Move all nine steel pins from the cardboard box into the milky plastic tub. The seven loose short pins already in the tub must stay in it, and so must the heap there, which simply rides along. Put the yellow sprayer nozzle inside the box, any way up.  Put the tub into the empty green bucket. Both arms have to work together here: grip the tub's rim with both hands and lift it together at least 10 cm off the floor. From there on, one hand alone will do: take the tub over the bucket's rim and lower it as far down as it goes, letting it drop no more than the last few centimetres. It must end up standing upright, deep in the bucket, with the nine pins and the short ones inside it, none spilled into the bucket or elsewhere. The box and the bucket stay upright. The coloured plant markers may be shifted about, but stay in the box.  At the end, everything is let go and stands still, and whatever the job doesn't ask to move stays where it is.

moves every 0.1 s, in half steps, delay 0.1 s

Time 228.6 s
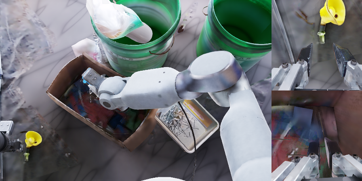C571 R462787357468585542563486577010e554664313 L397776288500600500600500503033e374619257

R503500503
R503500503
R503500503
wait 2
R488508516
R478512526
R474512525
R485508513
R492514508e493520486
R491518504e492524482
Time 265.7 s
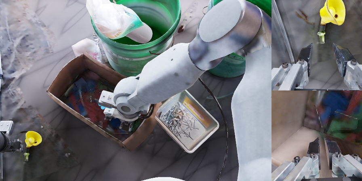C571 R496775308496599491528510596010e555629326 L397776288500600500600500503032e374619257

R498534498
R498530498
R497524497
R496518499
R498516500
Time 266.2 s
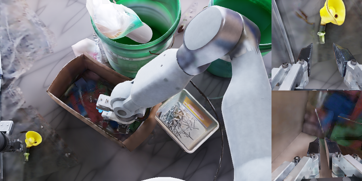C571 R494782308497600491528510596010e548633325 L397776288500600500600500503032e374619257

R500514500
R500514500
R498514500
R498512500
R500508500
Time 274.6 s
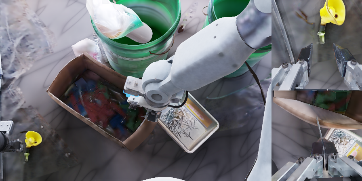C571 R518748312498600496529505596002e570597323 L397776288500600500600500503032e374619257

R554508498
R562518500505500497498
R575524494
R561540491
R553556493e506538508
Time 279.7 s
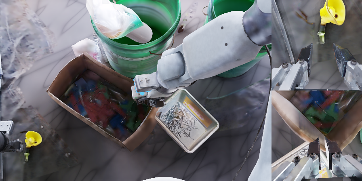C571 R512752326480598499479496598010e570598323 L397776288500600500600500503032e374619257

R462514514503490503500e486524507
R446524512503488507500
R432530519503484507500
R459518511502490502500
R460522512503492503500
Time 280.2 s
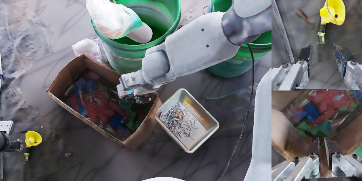C571 R499756330475597499468493595010e564605325 L397776288500600500600500503032e374619257

R450532513503490505500e478546507
R435538514503488505500e476560507
R459524509502494502500
R457524509501492504500
R448534513503488505500
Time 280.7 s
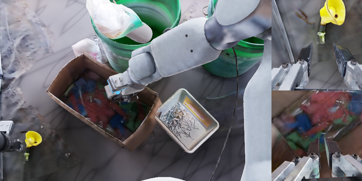C571 R489763333472596499462489592010e559615326 L397776288500600500600500503032e374619257

R437540515503488505500
R461524508502494502500e496546499
R461524510503494503500e503552497
R446532510503492505500
R436540512503488505500
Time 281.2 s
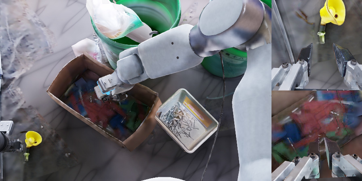C571 R479769336469595500455486588010e554624326 L397776288500600500600500503032e374619257

R459524509501492504500e485544493
R462524512502494502500e494550490
R449532515503492505500
R440536513503490505500
R459524507502494502500
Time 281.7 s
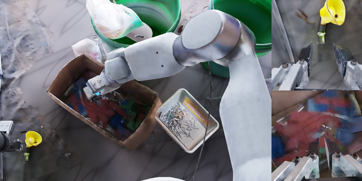C571 R465778339466594498448482583010e547637324 L397776288500600500600500503032e374619257

R467518509503496503500e493542486
R467518509502494502500e497548485
R467518501499496504500
R474514508
R473510502502496502500
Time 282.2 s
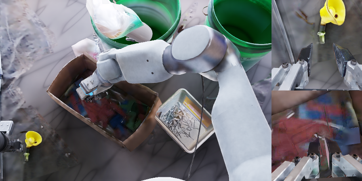C571 R458784342464593498444480580010e543647321 L397776288500600500600500503032e374619257

R479510501e496528489
R484508500e503530488
R484506498500500502500
R489506504
R485506501500496502500
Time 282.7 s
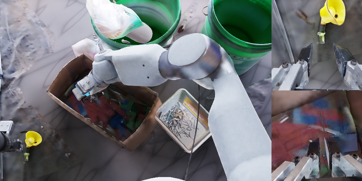C571 R454786343463593499443478579010e541652319 L397776288500600500600500503032e374619257

R482504496
R490502498e504516493
R495500497e507514495
R495500495
hold
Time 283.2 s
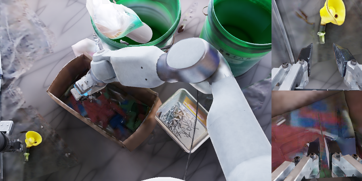C571 R452787342462592498441478578010e540655317 L397776288500600500600500503032e374619257

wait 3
R492514500500502500500
R486526499
R483524494500502500500
R485520495e492532482
R488518499e494532480
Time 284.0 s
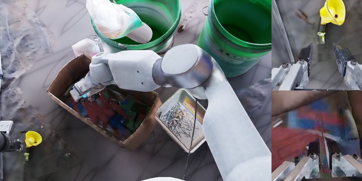C571 R451791343463593499442478578010e538658315 L397776288500600500600500503032e374619257

R487518495
R488514497
R490508498
R492508498
R491510496
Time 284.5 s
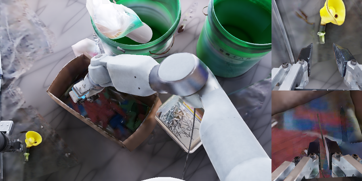C571 R449794343462593499443478579010e536663312 L397776288500600500600500503032e374619257

R493508496e501518488
R495506497e505520489
R493506496
R500506500
hold
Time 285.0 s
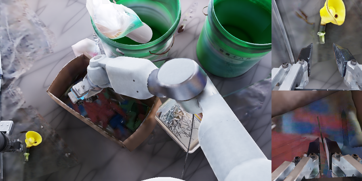C571 R448796342462593498443478579010e535666309 L397776288500600500600500503032e374619257

hold
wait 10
R500506500500502500490
R500508500500502500490
R500506502502500500495
R498504500
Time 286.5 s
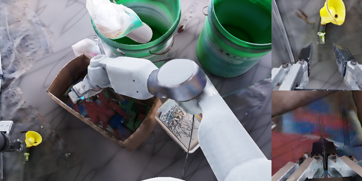C571 R448796342462592498443479579002e537666310 L397776288500600500600500503032e374619257

R534476493
R569446487501500496500
R586428483
R569420475500498500499e621456525
R573424467e619464510
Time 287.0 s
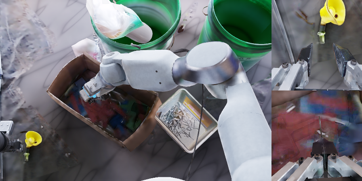C571 R463787341465594500443479580002e554658316 L397776288500600500600500503032e374619257

R571422469498500500499
R571422475
R573422478500496498499
R581426475
R579426477500498498499e595454478
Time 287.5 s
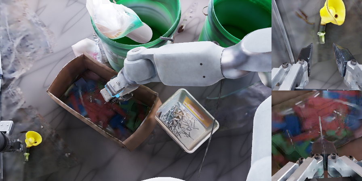C571 R484768336467594499443481580002e579646318 L397776288500600500600500503032e374619257

R547456484e557478482
R506482491
R493494496
R496496501
R496496501
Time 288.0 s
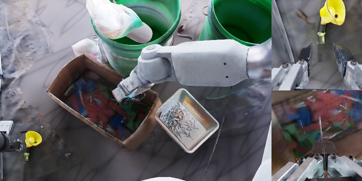C571 R492761333468595499443482580001e591641315 L397776288500600500600500503032e374619257

hold
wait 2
R534472493
R571444485498502498499
R581446486499502496499
R564458482499500496499
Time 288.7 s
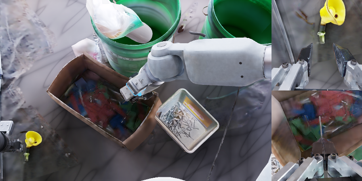C571 R501754332469595499443482580001e598636312 L397776288500600500600500503032e374619257

R560464479
R540478488e536488475
R542492485499500496499e532496475
R557496476500500492499
R572498473500502492499
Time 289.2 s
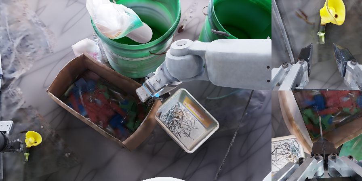C571 R514748329472596499442484580001e609631305 L397776288500600500600500503032e374619257

R543500481
R543512481499502496499
R554522477499500494499
R566530472498502491499
R553544473497502495499
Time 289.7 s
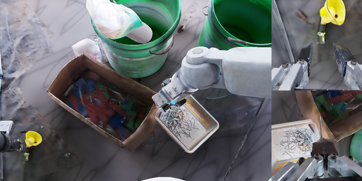C571 R528750324478598500442487581001e616629299 L397776288500600500600500503032e374619257

R542558477e512526482
R544568479499502496499e507532485
R528544486
R523544489
R526558492
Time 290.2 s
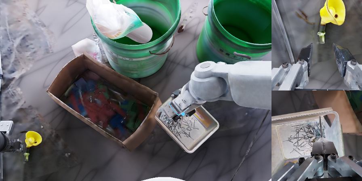C571 R536762320480598500442488581001e619633296 L397776288500600500600500503032e374619257

R535572481
R522548483
R522546484497500497499
R523558487
R531568482499500496499
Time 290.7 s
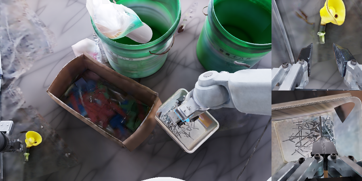C571 R541774318480598500443489581001e617637295 L397776288500600500600500503032e374619257

R526548485e498528491
R517538487e500526490
R514536491
R518536492
R512528492
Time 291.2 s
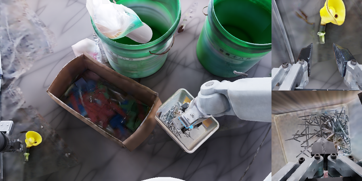C571 R546785316482598500443490581001e616643295 L397776288500600500600500503032e374619257

R510524492
R508520492
R508518492
R508516494
R508516494
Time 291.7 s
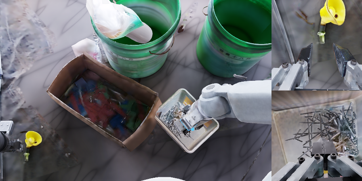C571 R549790315482598500443490581001e615645294 L397776288500600500600500503032e374619257

R506516493
R506514493
R503510495
R501506496
R499504496
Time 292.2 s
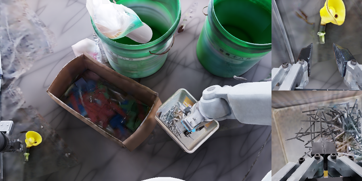C571 R550792314482598499443490581001e615646294 L397776288500600500600500503032e374619257

R499502496
R501502496
R501504496
R499502496
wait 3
R481456510500500498514
R463412518500498498509
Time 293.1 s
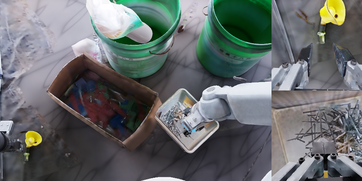C571 R549791313483598499442491581002e615646295 L397776288500600500600500503032e374619257

R448386531502498502506
R449386534
R450388532502498502500e516472491
R448388531e514478491
R437396535504498501500
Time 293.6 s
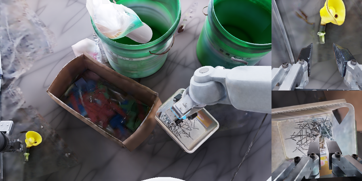C571 R540768318484599498441492580010e618638295 L397776288500600500600500503032e374619257

R426406539
R420436535503496503500
R425462532504494501500
R435476526
R454482522e470514522
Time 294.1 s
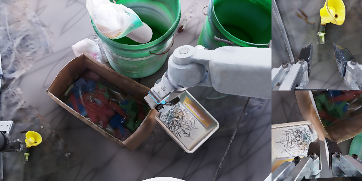C571 R521750326484599499438491578010e611636302 L397776288500600500600500503032e374619257

R455490525502498500500e469518520
R443500524500496500500
R430498527502496500500
R454498522
R454496522500498498500
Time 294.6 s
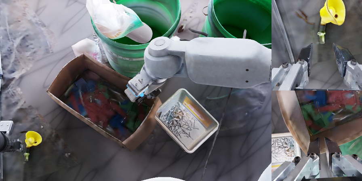C571 R507748331484599500436489576010e599640310 L397776288500600500600500503032e374619257

R443498526500496498500
R429496531
R454498522502498500500
R454498522502498498500
R443498526500496498500e443518516
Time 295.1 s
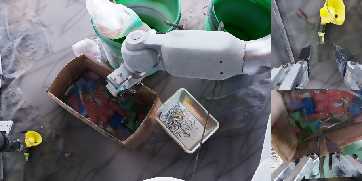C571 R495748336485599500433489574010e588642316 L397776288500600500600500503032e374619257

R431496532e435520516
R453498524502500500500
R456510521502498498500
R448520523
R437526525500496498500
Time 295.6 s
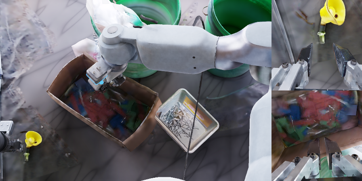C571 R481749341486599501431489571010e575645320 L397776288500600500600500503032e374619257

R463520518
R477536513
R477556513
R472568508500498500500
R484546509e470536487
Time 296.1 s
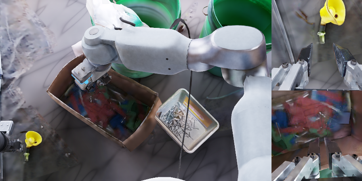C571 R469757345486599501429489570010e560650320 L397776288500600500600500503032e374619257

R494550507e477538483
R491562502
R492570498
R498552502
R499544504
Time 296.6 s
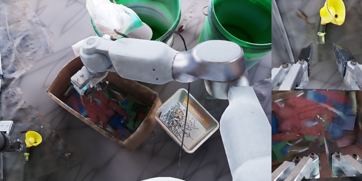C571 R465773345486599501428489569010e552660316 L397776288500600500600500503032e374619257

R499540506
R500538500
R502532502
R500524502
R502520502
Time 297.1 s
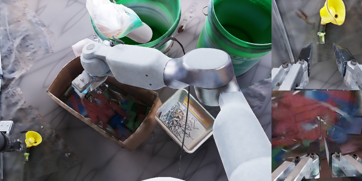C571 R464781346486599501429489569010e547664313 L397776288500600500600500503032e374619257

R500516502e491518488
R500516502e492518488
R498514498
R498512500
R498510502
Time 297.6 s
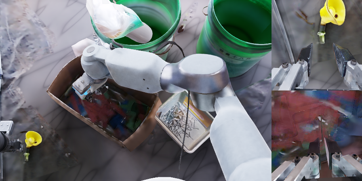C571 R464785346486599501428489569010e545667311 L397776288500600500600500503032e374619257

R500506502
hold
hold
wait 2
R492516500
R486528499500496500500
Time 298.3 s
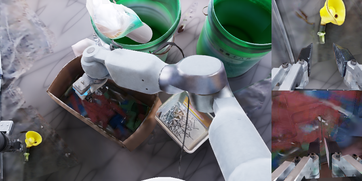C571 R464787346486599501429489569010e544668310 L397776288500600500600500503032e374619257

R491526496
R500522500
R503522503
R500520500
R500518500
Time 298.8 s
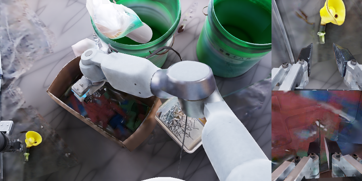C571 R461793346486599501427489568010e538670308 L397776288500600500600500503032e374619257

R502510500
R502510498
R500512500
R500510500
R500508500
